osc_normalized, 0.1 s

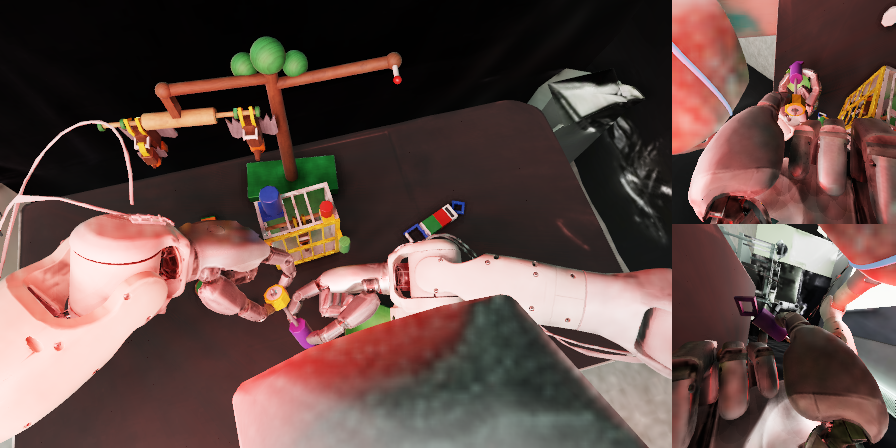R 276 60 149, -57 80 -17, -74 -42 52, 22, tips -42 -82 196, -40 -112 197, -23 -78 100, -3 -80 92, 15 -86 82. L 323 86 235, -45 -21 -87, 77 -59 -26, 27, tips -43 83 194, -42 120 196, -19 78 98, 0 79 93, 19 85 82. Camera 190 34 806, 35 -10 -93, -27 -96 0

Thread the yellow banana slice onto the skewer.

[0.000, 0.000, 0.000, 0.000, 0.000, 0.000, 1.00, 0.000, 0.000, 0.000, 0.000, 0.000, 0.000, 0.000, 0.000, 0.000, 0.000, 0.000, 0.000, 0.000, 0.000, 0.000, -0.003, -0.001, 0.001, 0.000, 0.000, 0.000, 1.00, 0.000, 0.000, 0.000, 0.000, 0.000, 0.000, 0.000, 0.000, 0.000, 0.000, 0.000, 0.000, 0.000, 0.000, 0.000]
